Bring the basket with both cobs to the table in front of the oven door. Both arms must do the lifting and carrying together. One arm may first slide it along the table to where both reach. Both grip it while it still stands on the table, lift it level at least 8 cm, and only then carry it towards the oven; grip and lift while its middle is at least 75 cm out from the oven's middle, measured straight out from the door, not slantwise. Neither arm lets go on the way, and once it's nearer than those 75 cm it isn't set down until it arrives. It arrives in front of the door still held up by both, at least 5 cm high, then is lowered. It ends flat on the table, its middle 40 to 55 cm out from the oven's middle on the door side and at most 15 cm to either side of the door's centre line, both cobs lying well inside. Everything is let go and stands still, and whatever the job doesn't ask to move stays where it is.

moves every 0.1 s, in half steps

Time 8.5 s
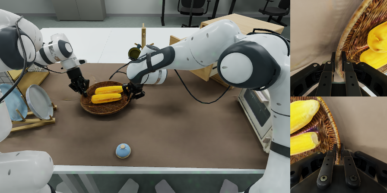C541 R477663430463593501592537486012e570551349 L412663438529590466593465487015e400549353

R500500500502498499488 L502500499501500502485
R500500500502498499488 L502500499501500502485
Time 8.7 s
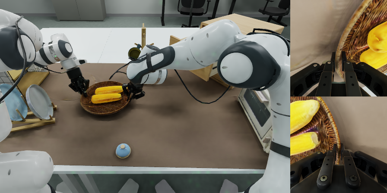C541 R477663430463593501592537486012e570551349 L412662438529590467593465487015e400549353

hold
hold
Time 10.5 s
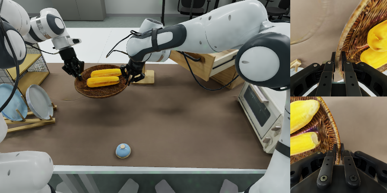C541 R477635432463593503592538488012e574543340 L412633439528591469593466485014e401542344

R501486489495502497490 L505494496492498500490
R501486489495502497490 L505494496492498500490
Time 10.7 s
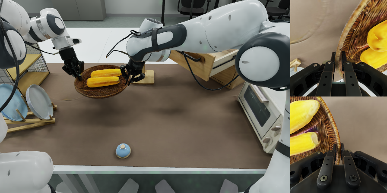C541 R477634431463593502592537488012e574543340 L412633438528591468593466485014e401542344

R502488491 L504494501494500500490
R500490494 L503496503
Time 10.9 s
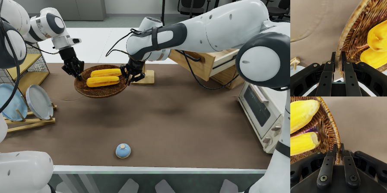C541 R477634431464593502592536487012e575543340 L412632438528590467593466486014e401542344

R499494496 L504500505
L502502506
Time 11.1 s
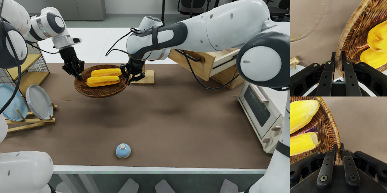C541 R477633430464593502592536486012e575542340 L413632438528590466593465486014e401543345

L501502504
R496500499 L499502504
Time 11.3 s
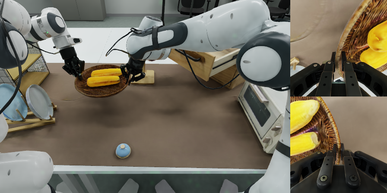C541 R477633430464593502592536486012e575542340 L413632438529590466593465486014e401543346

R496500499
R495500497
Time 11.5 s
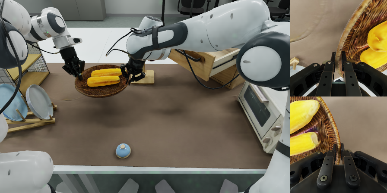C541 R477633430464593502592536486012e575542340 L413632438529589466593465486014e401543346

R495500497
R495500497
R495500497
R495500497
R496500499
R512500482 L513502488
R526500468 L530502473
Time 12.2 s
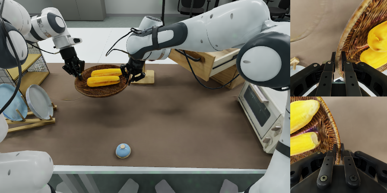C541 R478633430464593502592536486013e575542340 L413632438528589465593465486014e401543346

R548500449 L552502455
R568498431 L570500437
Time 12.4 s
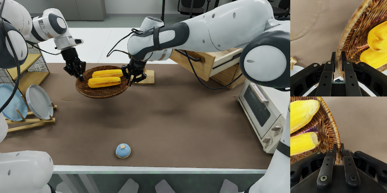C541 R480634428465594501593535485013e576540338 L416633436528589464593465486014e401542345

R572496430501500504490 L575496434
R580494428 L582494430
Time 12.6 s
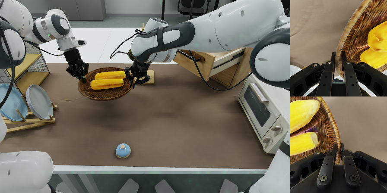C541 R485634423465594500592535484013e579538334 L420633432527589464593466485014e403541342

R586494429 L588496428
R590496428 L594498427506498498490
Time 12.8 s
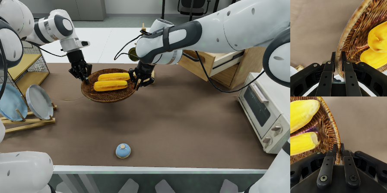C541 R490633419465594500592535484013e582535329 L426632428526589463593466485014e404539338

R575496440 L577500440506498498490
R575496442 L577502441505498496490
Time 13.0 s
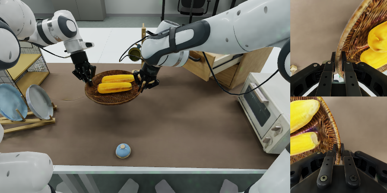C541 R495633415465594500592535484013e585532324 L431632424526589463593467484014e406537335

R580496443505498503490 L582502442505496496490
R587498441505498503490 L589502440505496496490
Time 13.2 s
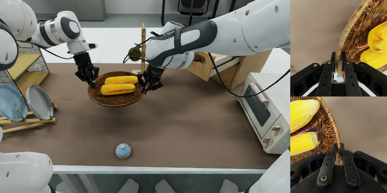C541 R499633413465594500592535483013e587531321 L434632422526589463593467484014e406536333

R574496451505498503490 L576502450505496496490
R576496452505498505490 L580500453505496496490
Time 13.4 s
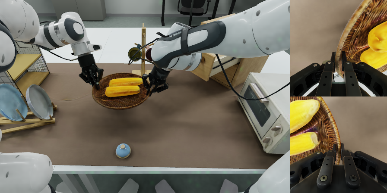C541 R506633408465594500592535483013e590529316 L441632418526589463593467484014e408535330

R581496455505500505490 L585500454505496496490
R591496452505498505490 L593502452505496496490
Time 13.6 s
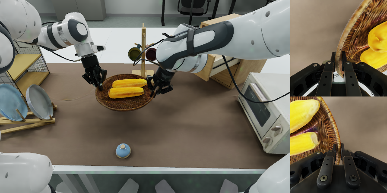C541 R509633406465593500592535483013e592528313 L445632416525589463593467484014e409535329

R574496461505498503490 L578502460507496496490
R579494462505500503490 L581500461505496496490
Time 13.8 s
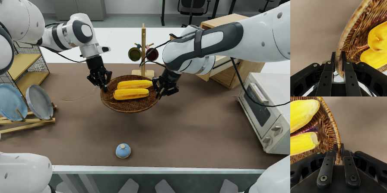C541 R517634403465593501592535483013e595527308 L453632413525590463593467483014e410534327

R581492461 L585500462505498495490
R590494459 L595500460505498495490
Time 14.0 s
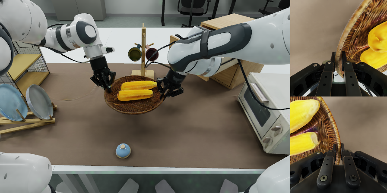C541 R522634402465594501592535483013e597527304 L458632412525590464593467483014e411534326

R577494464 L579500464503496495490
R580494466 L584500465503496495490
